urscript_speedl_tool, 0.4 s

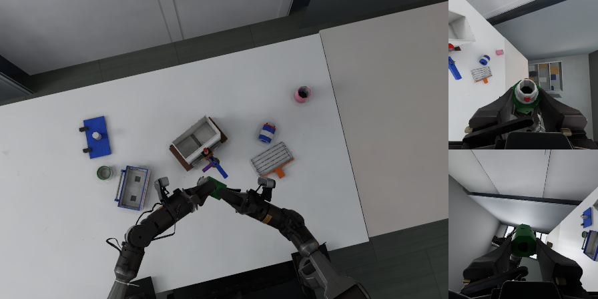R -11 1138 55, -87 -30 40, -23 95 21, 45. L -47 1126 71, 77 26 58, 32 -95 1, 45. Camera 1499, 0 99 15, 100 0 0

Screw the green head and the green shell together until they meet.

speedl(in_tool([0.001, 0.000, 0.001, 0.00, 0.00, 0.00]), a=5) # right
rq_move(255) # right
speedl(in_tool([-0.002, 0.000, 0.001, 0.00, 0.00, 0.00]), a=5) # left
rq_move(169) # left
